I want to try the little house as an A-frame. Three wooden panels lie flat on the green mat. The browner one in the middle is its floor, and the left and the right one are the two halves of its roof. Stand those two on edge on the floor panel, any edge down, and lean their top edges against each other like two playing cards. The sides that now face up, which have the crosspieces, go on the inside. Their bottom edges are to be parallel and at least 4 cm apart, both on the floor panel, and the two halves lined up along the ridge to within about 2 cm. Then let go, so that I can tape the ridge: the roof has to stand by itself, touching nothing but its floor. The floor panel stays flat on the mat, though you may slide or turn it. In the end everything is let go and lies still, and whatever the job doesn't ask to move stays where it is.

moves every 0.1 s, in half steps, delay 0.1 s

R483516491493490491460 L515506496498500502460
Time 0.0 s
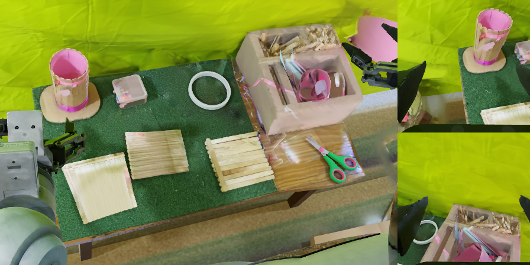C561 R594646384449529581584501554092e651652240 L466679347488555583599500515093e437645202

R468532485487480480460 L529514492494500501460
R462538482485476476460e588426547 L542514492492500501460e485508532
R462538482485478476472e591414556 L540512492494500501471e478502539
R464542481484478473484 L542512492493502503483
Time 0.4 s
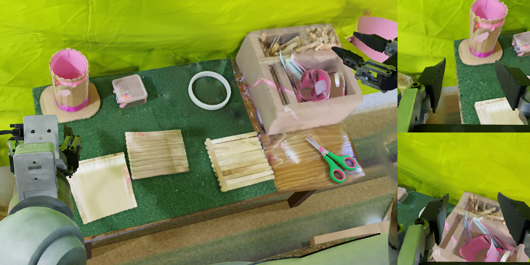C561 R588651382443542571576495564048e662644247 L471682345486558580599502516049e437648206

R462540480483476475493 L542516492492502501492
R462538482485476478500e562416584 L541512494494500501500e495516536
R462538482485478478500e563390594 L538512491494500501500e488510541
R466542481484476473500 L542512492494502501500
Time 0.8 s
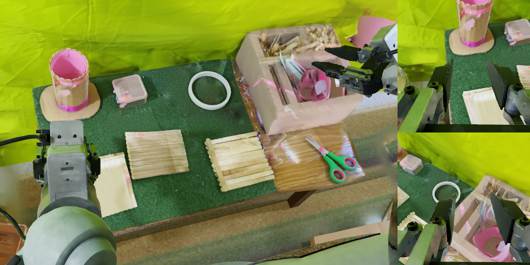C561 R580658378441557557565492576037e674631260 L478685343485562577599504516037e437651211

R466542481484476473500 L542514492494500501500
R468540485486478474500 L542514492494500501500e502520541
R468544483486478474500 L538516491492502503500e493512547
R470546483485476476500 L533518493492502503500
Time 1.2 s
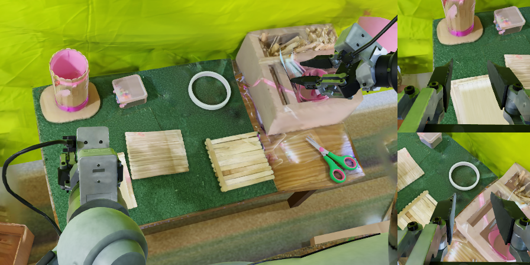C561 R571667374445575538548491587037e681605286 L487688341484566573599506515037e440657218

R472548484485476476500 L538520491494500501500
R476552486486478474500 L536524491492500503500e506516539
R475556488486478474500 L533526493492500503500e497510550
R477562491486478474500 L527524496493500503500
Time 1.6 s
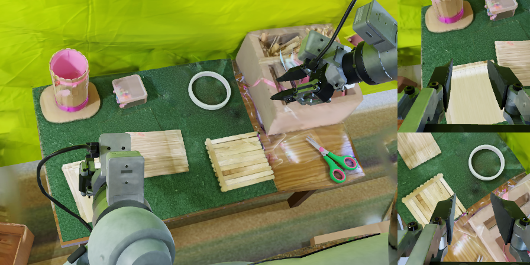C561 R565676369454587520531494595037e673582311 L493692339483570569598509515037e442661225

R481564493486476474500e387404619 L529530492492500501500
R479566491485476476500e374416611 L527532494492500503500e509512534
R486568496486478474500 L527532494492500503500e502508539
R487564494485480476500 L523528495493502503500
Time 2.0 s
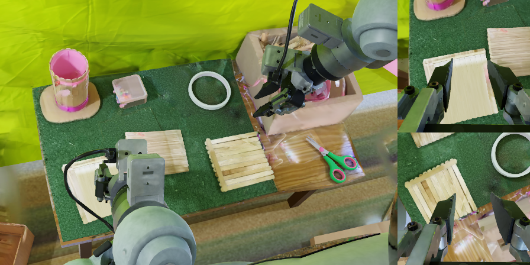C561 R560689367468595503513501599037e651565334 L499698338481573565598512515037e445664232

R484550498488484482500e385472564 L521526495494500501500
R486540498492486487500e394472547 L515522496494500501500
R500524502498492490500 L510514498e490496529
R498520500497494492500 L506510499e485492530
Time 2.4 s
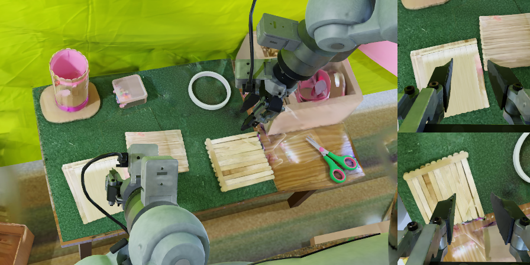C561 R556698365479598493503507600037e631560346 L503703337481576563598513514037e447666235

R496522497495494491500e436488521 L504508501497500504500
R492522499495492493500e429484518 L507512497
R499518504497494493500 L507510497e515508496
R500514502497496493500 L502508498
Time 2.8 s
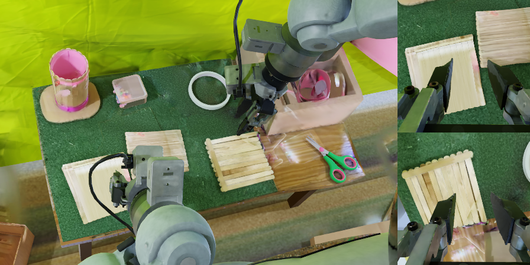C561 R555703365485598489498511599037e619558350 L504704336480577561598514514037e448667237

R496514497497496493500e452494509 L506508499498500500500
R494514499497494493500e446492508 L507510497
R498514502497494493500 L507508497498500502500e524514489
R500510502 L504506499e522512489
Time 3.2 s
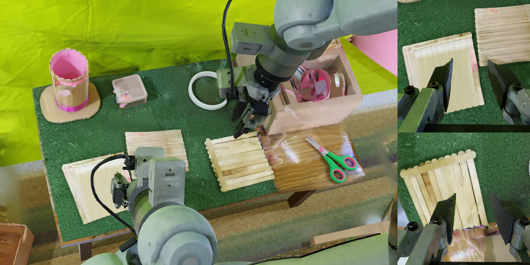C561 R554705364490598486495513599037e611558352 L505706336480577561598515514037e449668237

R502504500 L502504498
hold
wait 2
R500506500 L498506500
R500512500 L496512499
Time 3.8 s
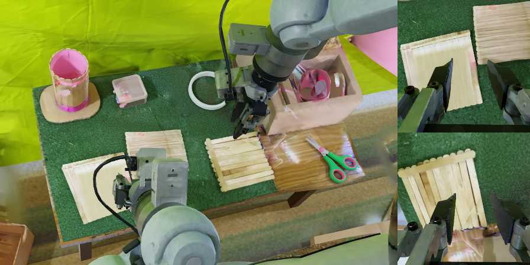C561 R554706364490598486495514599037e609558353 L506706336480577560598515514037e451669235

R500514500 L496514497
R498514502e479498503 L497514495e473486520
R498514502e475498502 L497514495e470482524
R502512502 L492510501
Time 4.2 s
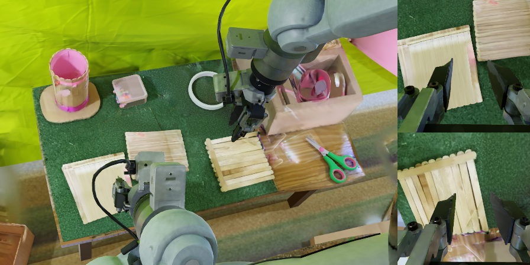C561 R554709364490598485495514599037e607559353 L505709336480577560598514514037e449667236

R502514502 L496514497
R500516500 L496514499
R500514500 L496514497e484490512
R500512500e486502502 L497514495e482488513
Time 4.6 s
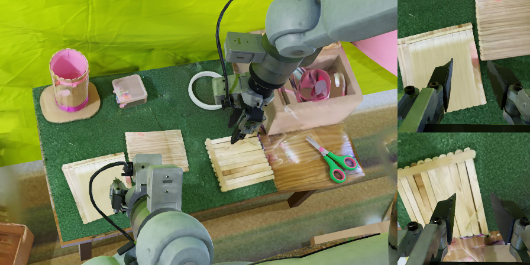C561 R554711364491598485495514599037e605561354 L505711336480577560598515514037e446666238

R498514502e484502502 L494512499
R500512502 L496510499
R500510502 L496510499
R500512502 L498512500
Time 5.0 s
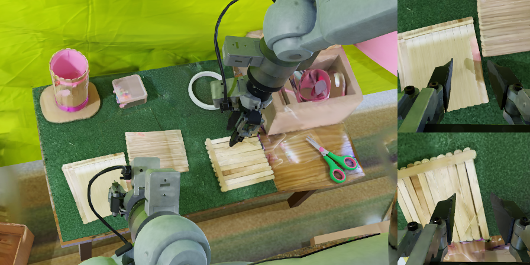C561 R554714364491598485495514599037e603562355 L504714335480577560598515514037e444664239

R500512502 L498512498
R500512502 L498512498
R500512502 L498512498e493494509
R500500500 L500500500
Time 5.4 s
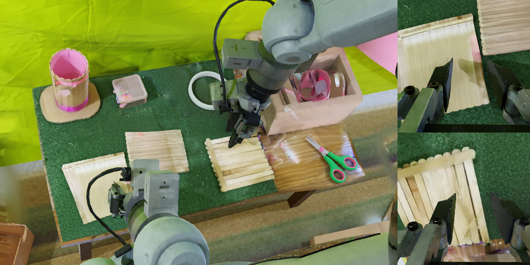C561 R554715364491598485495514599037e603563355 L504715335480577560598515514037e444664239

L500500500
R500498500
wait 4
L500504500
L500508500
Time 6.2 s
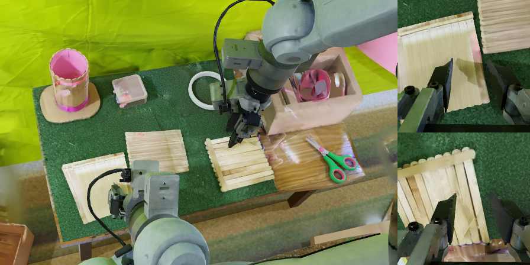C561 R554715364491598485495514599036e603563355 L504716335480577560598515514037e443664240

L500500500
L500500500
hold
hold
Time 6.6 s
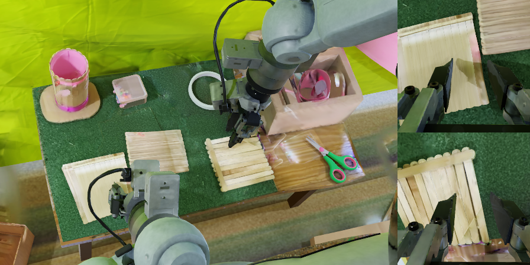C561 R554715364491598486495514599036e603563355 L504716335480577560598515514036e443664240

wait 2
R501502494 L492502497
R502504488 L483502493
R505502481 L475502494
R507502477 L474504498
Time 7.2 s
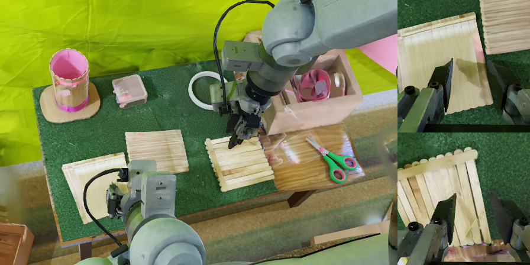C561 R554715363490599486495513599036e603563355 L503716335480577560598515513036e442662239

R508502473 L475502506
R510502471 L474502512
R511502469 L471502508
R511502467 L469502502
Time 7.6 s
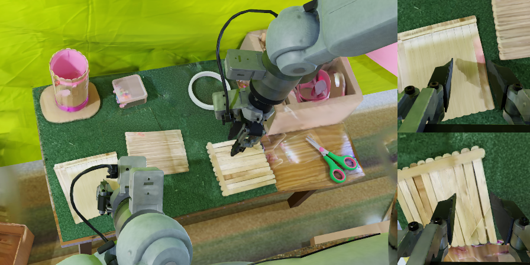C561 R555715359490599486495513599036e605562355 L499716336481577560598514513036e439660239

R511502467 L468502495
R511502467 L469502491
R511502467 L467502489e469468489
R511502467 L470504487e469468489
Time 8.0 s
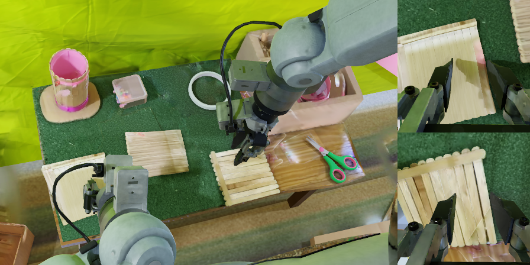C561 R557715353490599487495513599036e606561354 L493716336480577561598515514036e434656237

R510502471 L471502488
R510502473 L473502488
R509502479 L477502491
R507502483 L483504491
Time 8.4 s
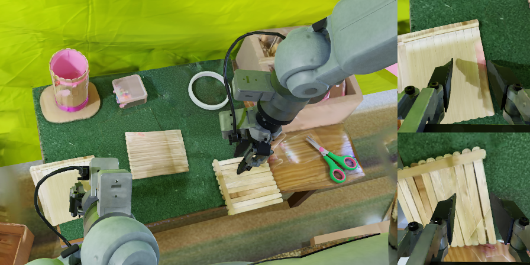C561 R558715349490599486495513599036e607561354 L488716335480577561598515514036e430651235

R503500496 L499502496
R501498504e488494498 L508500499
R499476508e495476491 L510478499
R497456510 L508456499
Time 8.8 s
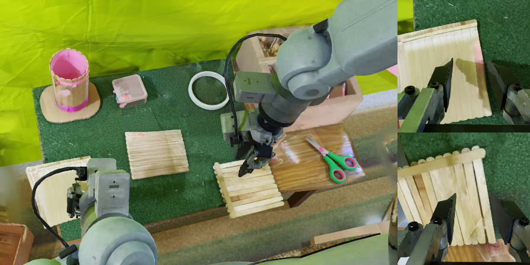C561 R559714349491598485495514599036e607560353 L487716334480578560598515514036e430651235

R497468506 L505460505
R498490500 L503482505
R501500496 L500496502
L500496502
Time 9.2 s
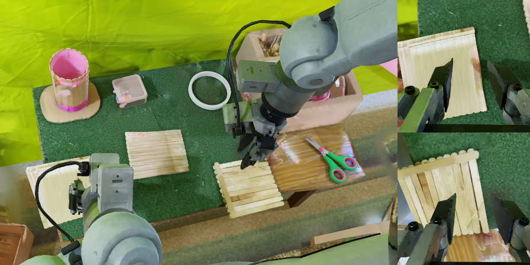C561 R558710350491599486495514599036e609556351 L488711334480577560598515514036e429650235

L500496502
L500496502
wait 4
R503494490501512510500 L490494497505508507518
R509490481499526520500 L483488491510518516518
R516486474497532522500 L482492483511522520513
R514486474499532522500 L487494482509520520500
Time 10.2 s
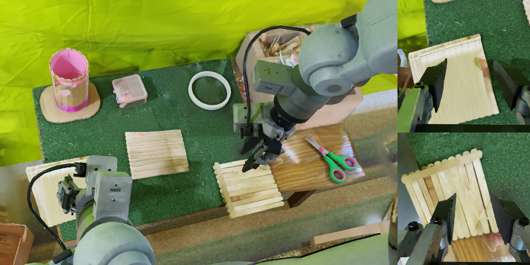C561 R559708347480597487505514599036e619556349 L485708334479572566597522507051e426646233

R512486475499534522500 L485494480509520520500
R514486472497534522500 L486492484510520518500
R514486476499532522500 L485496482510520518500
R512486475499532522500e602532442 L484494484511520520500
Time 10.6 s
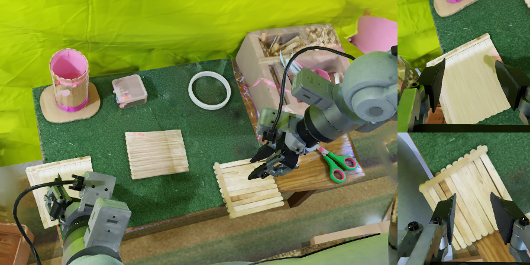C561 R562706343464593492524517596036e636559343 L482706332479564574594535496054e421638230

R512486475499532522500e600536436 L483496481509520520500
R512486475499534522500 L481496481509520520500
R511486477499534522500 L478496483509520520500
R512486475496532524500 L480498483509520520500
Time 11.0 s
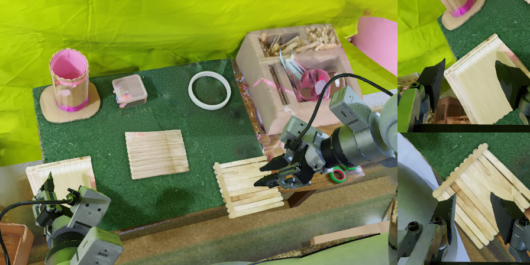C561 R565703338447585504544524586036e658566329 L478702330484552584585551485054e417628226

R513490478496530524500 L480496483509518520500
R515492478495530523500 L480498483509518520500
R516498476490526525500 L478502483509520520500
R516506476488524529500e527530466 L477508480509520520500
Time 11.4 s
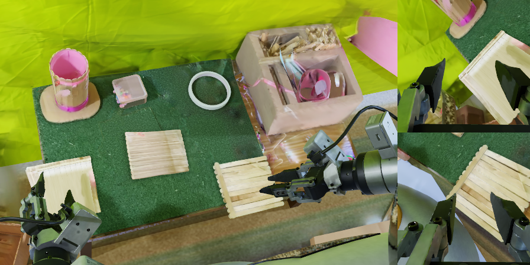C561 R567700333434574514556536574036e669571317 L474699328489542590574564479054e414620223

R521514483488522529500e527540468 L475514480509518522500
R523516483488522529500 L475520480509518522500
R525516483488522529500 L475522480509520520500
R523518479488520529500 L473522478509520520500
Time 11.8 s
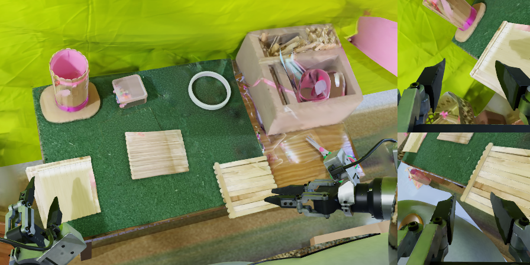C561 R569701329421558519556556561036e674579310 L470700325497533594560576475054e413614221

R523518481488520529500 L473522478509520522500
R525518483486522528500 L473522480511518522500
R525518483486522526500 L471520479511518520500
R523518481488520527500 L473520480509520520500
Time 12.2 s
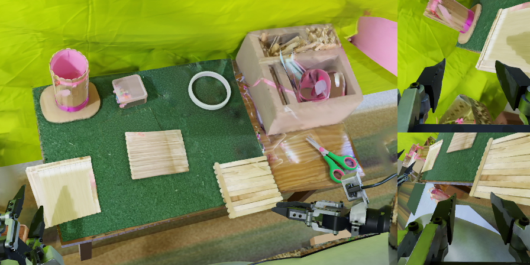C561 R572703325413541526549573547036e679592300 L466702322508524597544586475054e412611220

R521518481488520529500 L473520480509520522500
R523520483488522529500 L472518484511518522500
R516524490484520528500 L479522489511518522500
R511530496482518528500 L487526494511520522500
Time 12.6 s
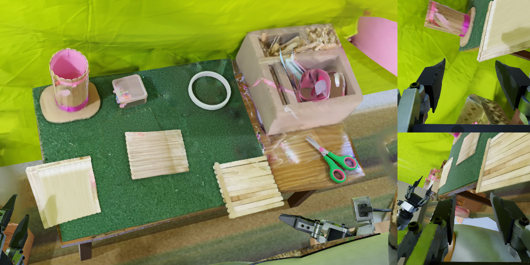C561 R575704321410526535538585535036e681604288 L462704319517519597529593477054e412610220

R507532507482518526500 L494528499511520520500
R505536507482518526500 L495530503511518520500
R501534508482518528500 L499530506511518520500
R501536508480518525500 L499530506509518520500
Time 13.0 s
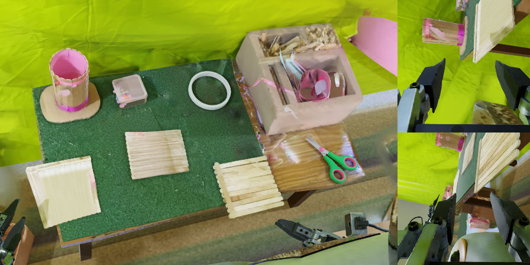C561 R575710320411510545520597516036e679621274 L461709319531513594509598484054e413615222

R496530514483516522500 L501522518508514515500
R490526515485516520500e470556457 L508514529505510509500
R477516521490512515500e474546468 L513506534503506505500
R474508526495508507500 L513502532
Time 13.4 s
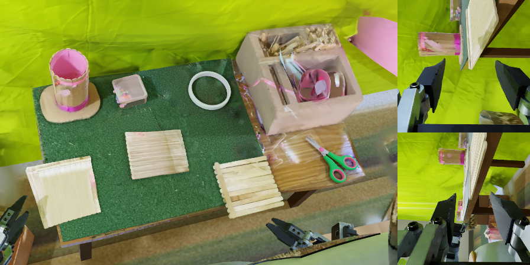C561 R573715322415502553504600502036e673633265 L463713323538511592499599488054e414620225

R476502529 L512502526502502502500
R479500521500504502500 L509500522
R482500515 L508502517
R486500512 L506502513500502502500
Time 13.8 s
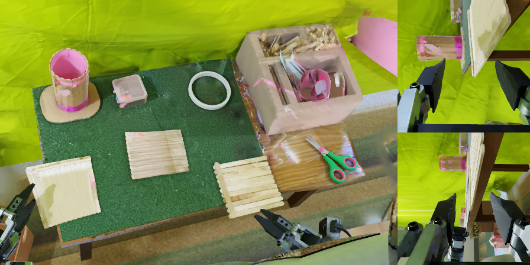C561 R568716326417501556501600501036e671637263 L465713328539511591497599489054e414622227

R488500512498502502500 L506502511
R488500512 L504500511
R486502510 L508500511502500500500
R488502510500502502500 L508500511
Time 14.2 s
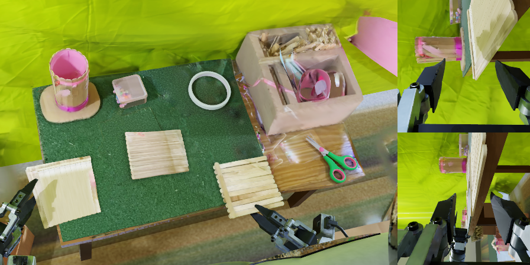C561 R566715328418500557500600500036e670639263 L465713330540512591496599489054e414622227

R491500507 L505502507
R497502504
R502504502
R502504502
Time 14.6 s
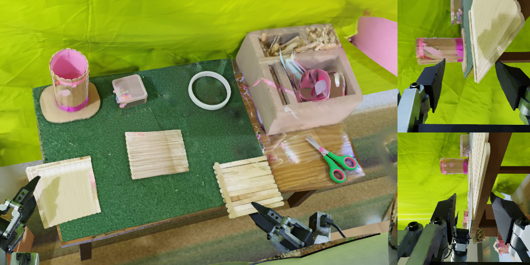C561 R564715329418500558499600500036e669640263 L466713332540511591496599490054e414623228

R502504502
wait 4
R500500500500500500464 L500500500500502500460
R500500500500500500464 L500500500500502500460
R500500500500500500475 L500500500500500500460
R500500500500500500495 L502500500500500500475
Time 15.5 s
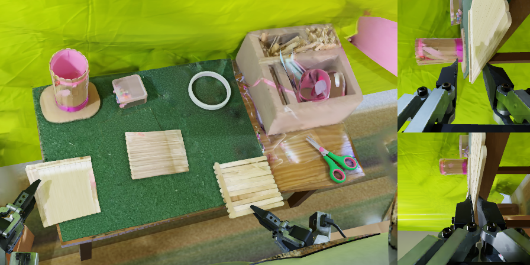C561 R564716329418500558500600500004e669640263 L466713332540511591496599490019e414623228

L502500500500500500488
hold
hold
hold
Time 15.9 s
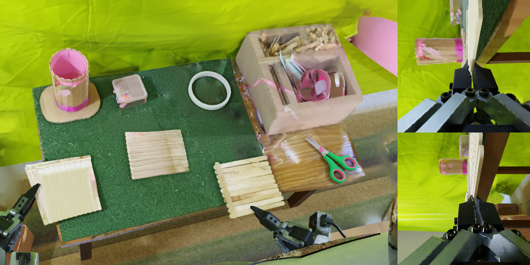C561 R564716329418500558500600500002e669640263 L467713332540511591496599490003e414623228

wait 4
R500486500 L500486500
R500472500 L500472500
R496448514511494492499 L509450505486500496497
R490434525524486485499 L525436510471500492497
R493450521517490492499 L525444510485500494497
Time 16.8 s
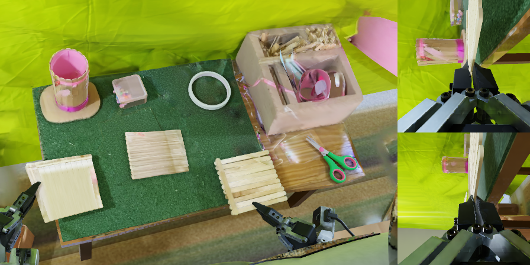C561 R564711330418501557503600502002e671636264 L467710332540516590496599484003e413618226

R497482508 L517470507
hold
hold
hold
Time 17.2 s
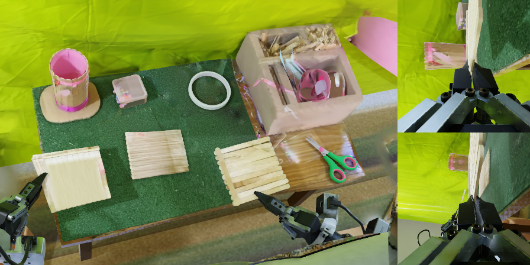C561 R563705333415499553505599510002e674633268 L470703333541521589499598478003e411610224

R493488503513492492499 L506492501488500496497
R487476508525486483499 L512484502477500493497
R485466518529484482499 L517468509475500490497
R483464518531482484499 L521468509475500490497
R483466518531482484499 L523466507475502492497
